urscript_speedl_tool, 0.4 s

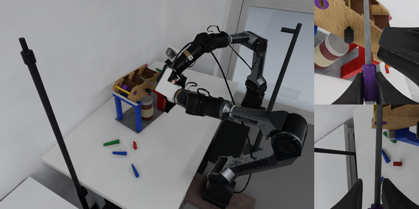R 19 479 741, -74 62 -25, 42 72 56, 18. L 40 503 706, -34 41 85, 48 -70 53, 10. Camera 775, 0 63 78, 100 0 0

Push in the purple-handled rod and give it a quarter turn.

speedl(in_tool([0.001, -0.001, -0.060, 0.00, 0.00, 0.00]), a=5) # right
rq_move(204) # right
speedl(in_tool([0.000, 0.000, 0.000, 0.00, 0.00, 0.00]), a=5) # left
rq_move(255) # left
